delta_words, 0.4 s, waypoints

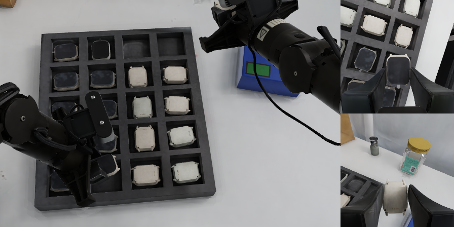R 122 519 433, -33 50 80, 89 -12 45, 37. L -93 628 188, 38 93 0, 36 -14 -92, 37. Camera 724, 4 91 41, 100 -5 0

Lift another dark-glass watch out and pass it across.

R left 105 down 28 away 22 tipnear 20 ccw 2 tipright 1 close 11 L right 7 up 34 away 21 tipnear 20 ccw 38 tipright 14 close 11
